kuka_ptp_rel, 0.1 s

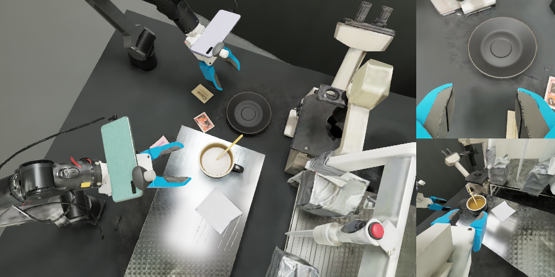R joints 35 42 -52 -3 45 149, 267 -107 262, 69 42 -59, 40 -90 -18, 67. L joints -2 56 -45 -7 45 157, 307 235 103, 59 -14 -80, -35 -93 -10, 76. Camera 372 -244 1014, -7 27 -96, 96 26 0

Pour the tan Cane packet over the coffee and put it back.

R: PTP_REL {A1 3.89, A2 0.85, A3 -1.14, A4 0.26, A5 3.73, A6 0.74}
R: GRIP(66.3)
L: PTP_REL {A1 -0.41, A2 0.12, A3 -0.27, A4 0.18, A5 3.03, A6 0.34}
L: GRIP(76.0)
